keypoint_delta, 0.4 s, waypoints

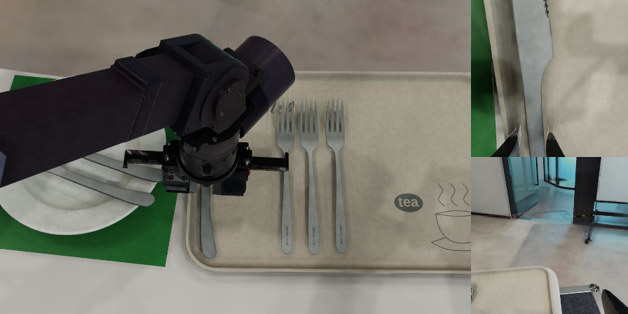R 298 450 171, 10 8 99, 99 4 -10, 88. L -36 654 292, -7 99 8, 100 7 -2, 19. Camera 678, 0 89 45, 100 0 0

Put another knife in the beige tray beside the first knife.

R500500500500500500500499500 L460440513502499510498501478
